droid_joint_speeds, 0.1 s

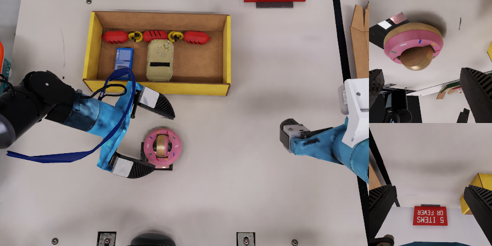R joints 4 60 -43 0 45 1, 273 -266 287, 54 4 -84, -7 100 0, 95. L joints -18 102 -58 -54 57 -49, 262 28 210, -10 -68 -72, 92 -34 19, 95. Camera 122 -29 834, 27 1 -96, 0 -100 -1

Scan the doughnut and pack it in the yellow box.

[-0.03, 0.00, 0.00, 0.02, 0.00, -0.04, 0.00, -0.27, -0.07, -0.25, 0.59, -0.02, 0.35, 0.00]
